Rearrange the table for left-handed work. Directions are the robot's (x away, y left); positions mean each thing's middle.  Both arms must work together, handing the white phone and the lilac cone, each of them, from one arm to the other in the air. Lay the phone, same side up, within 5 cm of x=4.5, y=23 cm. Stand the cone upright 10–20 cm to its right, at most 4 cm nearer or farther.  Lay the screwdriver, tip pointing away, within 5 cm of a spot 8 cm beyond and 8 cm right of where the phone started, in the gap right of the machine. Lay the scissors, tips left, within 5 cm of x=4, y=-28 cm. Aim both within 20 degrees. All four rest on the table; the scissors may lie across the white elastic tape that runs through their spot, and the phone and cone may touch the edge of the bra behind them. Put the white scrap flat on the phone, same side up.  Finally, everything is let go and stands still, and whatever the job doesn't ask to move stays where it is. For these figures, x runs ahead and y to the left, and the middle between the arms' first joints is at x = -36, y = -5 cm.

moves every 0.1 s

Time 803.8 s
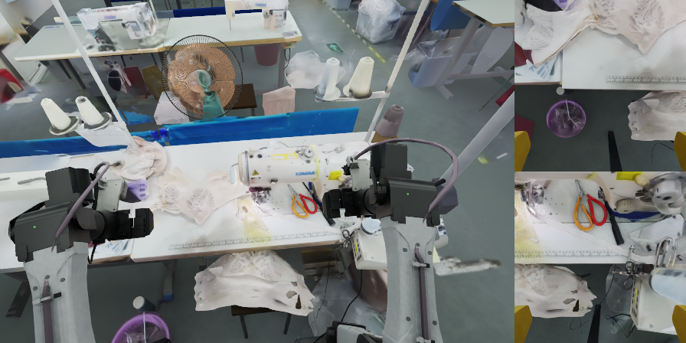C551 R557640339495586550599500510094 L419641326493587549599502511094

R495519509503497500460
R491538517505494500460
R486555521506491500460
R482559521507489500476
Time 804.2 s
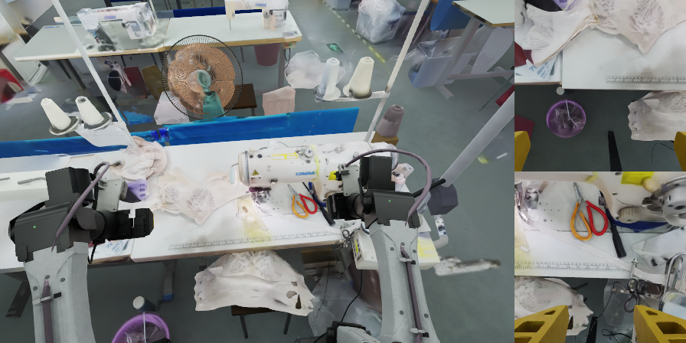C551 R556655347493583556599498514038 L419641326493587549599502511094

R480559522507488500489
R479559522507487500500
R479559524507487501500
R479562525505487501500
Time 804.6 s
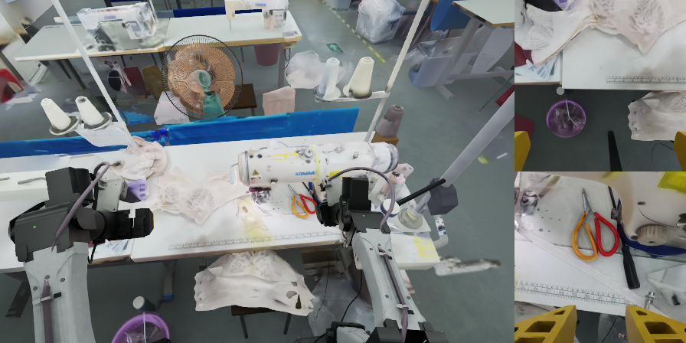C551 R551675357488576564597495524032 L419641326493587549599502511094

R479566527503487500500
R479567527502487500500
R479563529502487500500
R479561530501487500500
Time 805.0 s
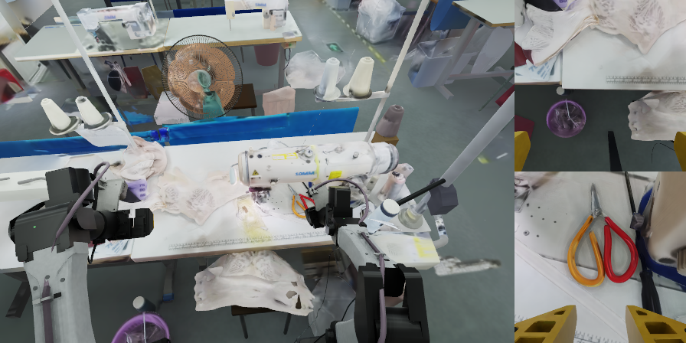C551 R546697369482572566594492534032 L419641326493587549599502511094

R480551527500488500500
R482542523499489500500
R487521515501492500500
R490502512503494501500
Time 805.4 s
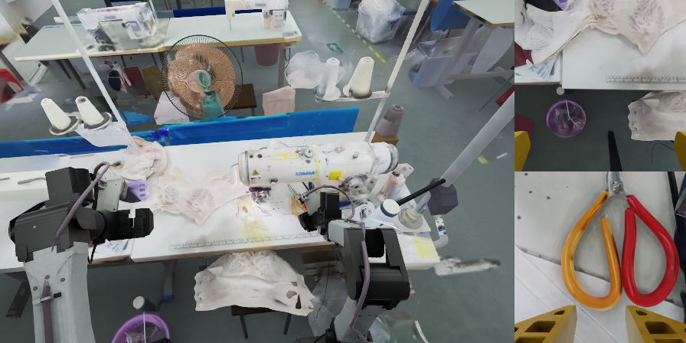C551 R543713373477576561591493542032 L419641326493587549599502511094

R492489512505495501500
R492488512505496501500
R493488512505497501500
R494489512505497501500
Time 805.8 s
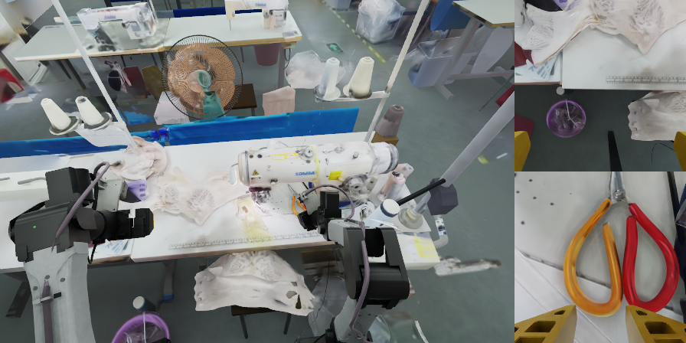C551 R543711374476574563590493543032 L419641326493587549599502511094

R495492509503498501500
R496496504
R497499501
R499501500
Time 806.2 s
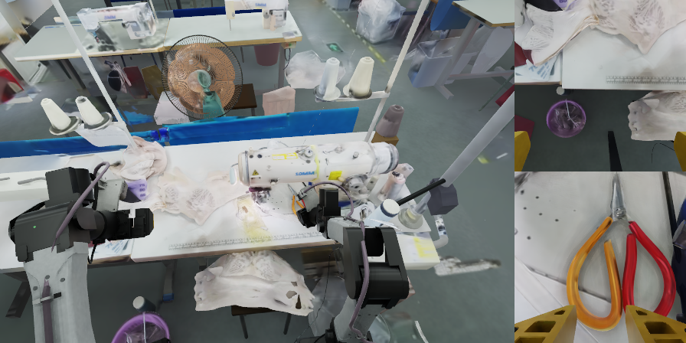C551 R541710376474572564589492545032 L419641326493587549599502511094

hold
hold
hold
hold
R504505506
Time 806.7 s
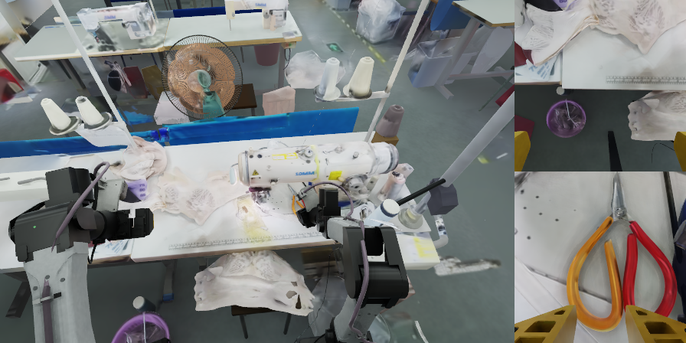C551 R541710376474573564589492545032 L419641326493587549599502511094

R507509512
R509513516
R508512517502500500500
R507510516
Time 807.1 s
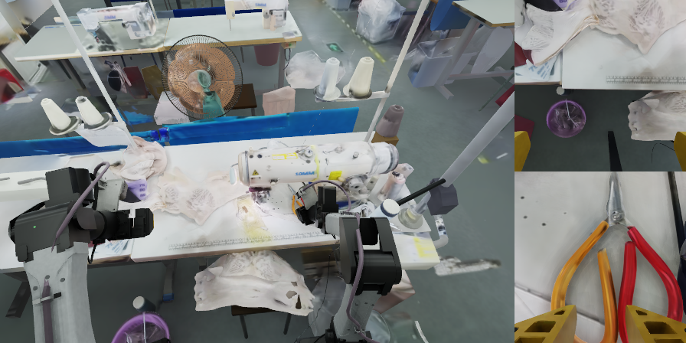C551 R541714381473573563589493546032 L419641326493587549599502511094

R505509514
R504507512
R503506510
R503506505
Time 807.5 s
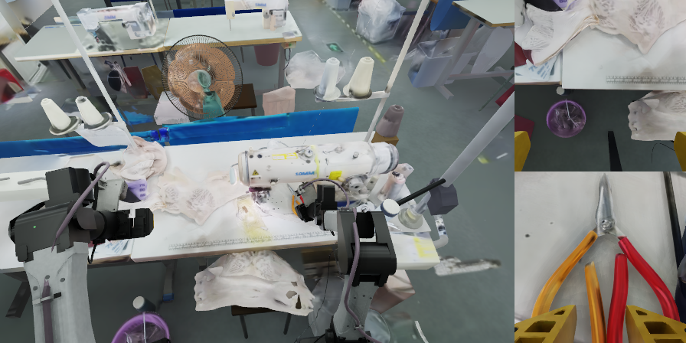C551 R542716385473572564589492546032 L419641326493587549599502511094

R503505501
R503504499
R504504499
R504504499
R504504499
R503504498
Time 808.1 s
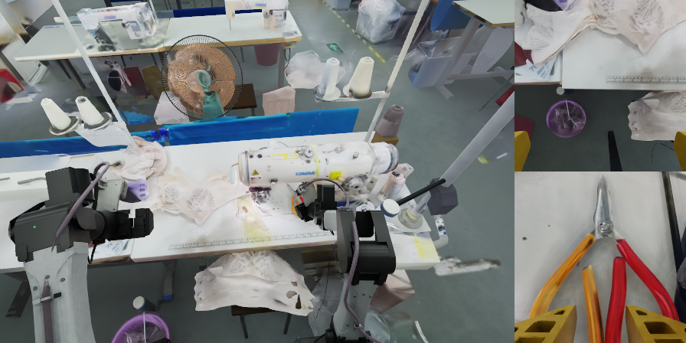C551 R542716386473571565589492546032 L419641326493587549599502511094

R503504498
R502504498
R502503498
R502503498
R502503498
R502503498
R501503498
R501503498
R500503498
R501503498
R501502498
R500502498
R500502498
R500502498
R500502498
R500502498
R500502498
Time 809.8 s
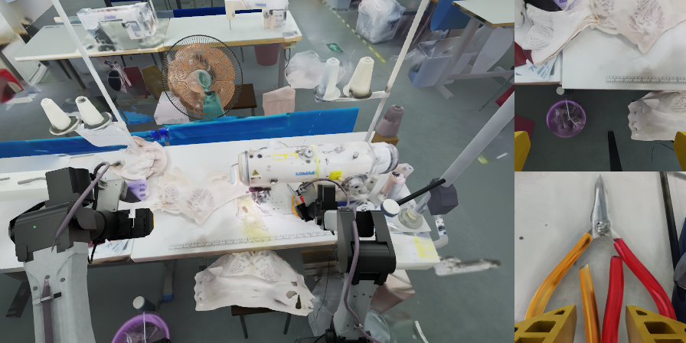C551 R542716386474571565589492545032 L419641326493587549599502511094

R500502498499500500476
R500502498499500500476
R500501499499499500486
R500501499499499500486
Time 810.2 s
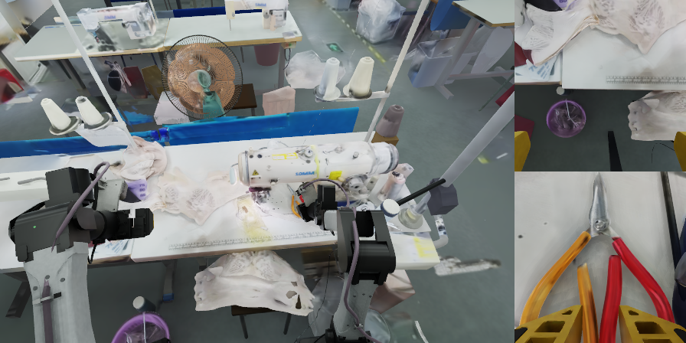C551 R542717386474572565589492545023 L419641326493587549599502511094

R500497494499500500486
R500493489
R498490484
R497487482
R494483478
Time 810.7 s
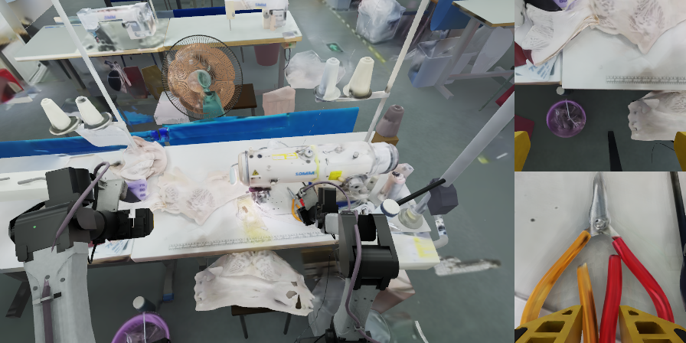C551 R542717380474573563589493545023 L419641326493587549599502511094

R491479473
R479475463503501500490
R465471457504502501490
R449469457506504503490
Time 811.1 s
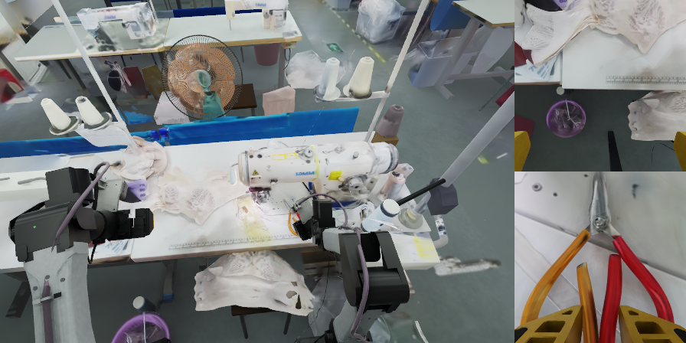C551 R535716364475577559588493546023 L419641326493587549599502511094

R443468463507506504490
R438469478508509504490
R435470490508512505490
R433475501508513506490
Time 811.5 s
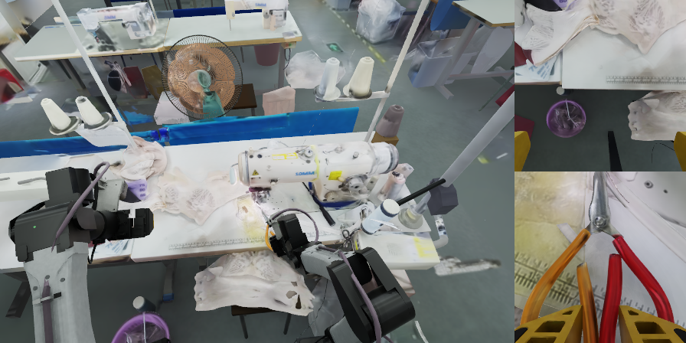C551 R513714351476577558588492547023 L419641326493587549599502511094

R431476511508514507490
R434477523508514507490
R440477529508514507490
R451479530509512508490
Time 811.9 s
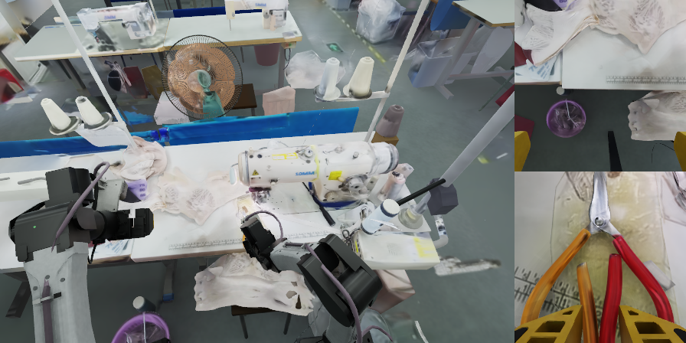C551 R494716352481578560591491540023 L419641326493587549599502511094

R458482527509510508490
R467487522508507507490
R472491518507505507490
R478495514505503506490
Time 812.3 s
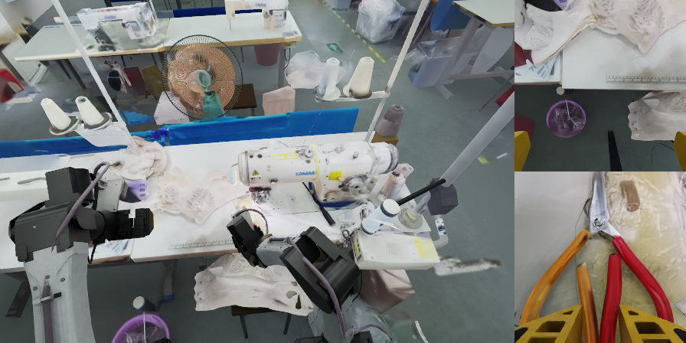C551 R487717358483574565594491534022 L419641326493587549599502511094

R482499509504502505490
R485499505502501505490
R487499502501500504490
R488499501500499503490
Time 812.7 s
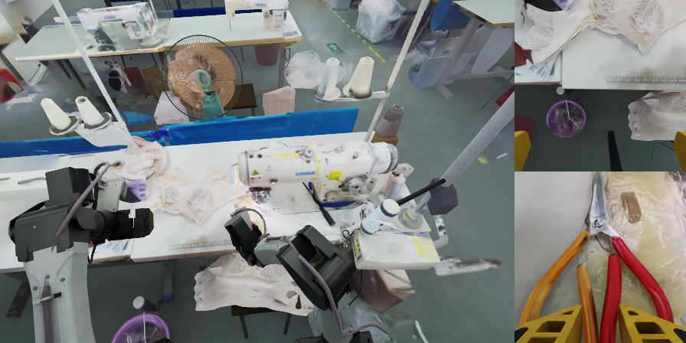C551 R485717359483572567594492532022 L419641326493587549599502511094

R488499501501499503490
R488498501501499503490
R489499500500499503490
R489499500500499503490
R489498500500499503490
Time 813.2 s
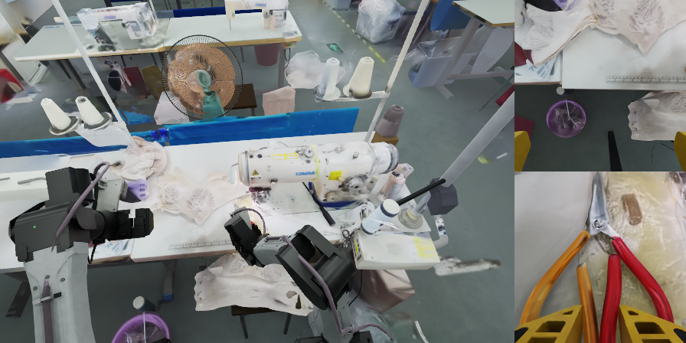C551 R485717360483572567594492532022 L419641326493587549599502511094

R490499500500499503490
R492499499500499503490
R493499499
R495499499
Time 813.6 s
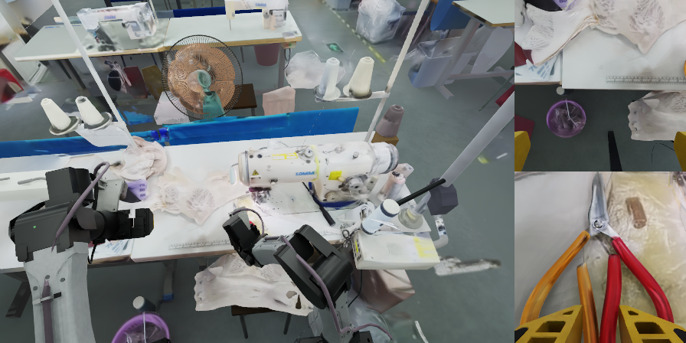C551 R484717360483571568594493532022 L419641326493587549599502511094

R496499499
R496499499
R496499499
R497499499
R497499499
R497499499
R498499499
R498499499
hold
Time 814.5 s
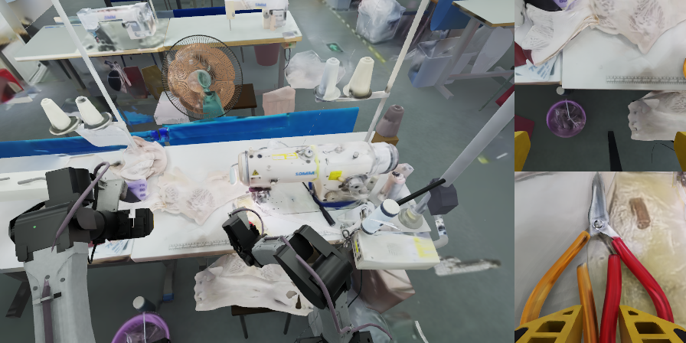C551 R483716360482571568594493532022 L419641326493587549599502511094

hold
R499499500500500501514
R499499500500500501511
R506485492500501500507
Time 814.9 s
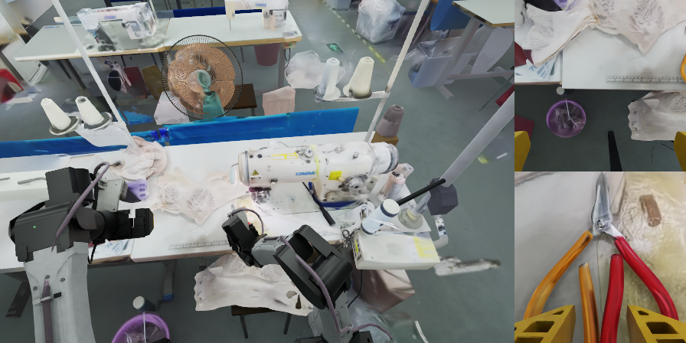C551 R482717359479572566594497534033 L419641326493587549599502511094

R515471485501502497500
R531451481501507497500
R543433485502512500500
R556425498504520502500
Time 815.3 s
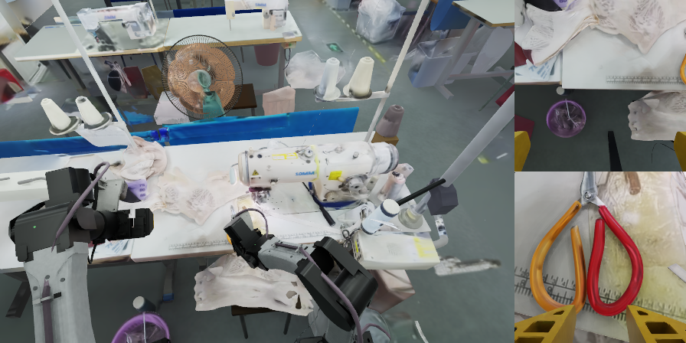C551 R489707348483579558595497532033 L419641326493587549599502511094

R565428506504525502500
R575438516503530501500
R576439524504532501500
R577440530505533501500
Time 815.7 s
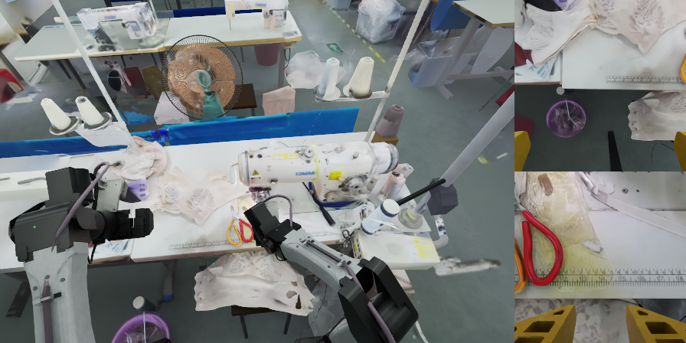C551 R510694348499585552600497506033 L419641326493587549599502511094

R580443531505533500500
R582449531504533499500
R583453530504532498500
R583459530503530497500
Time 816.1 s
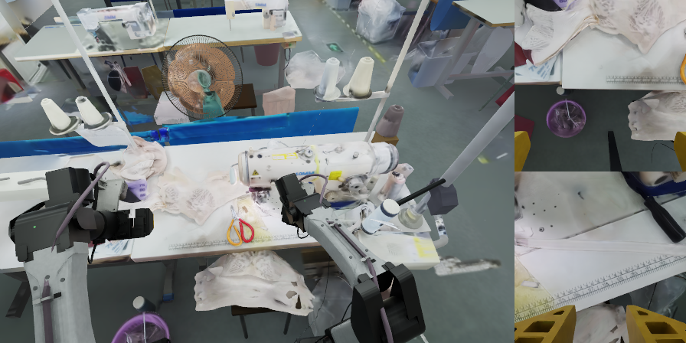C551 R534682356515588546596498472033 L419641326493587549599502511094

R583467529500529495500
R585474526498527495500
R586476526499526495500
R587479523499524495500
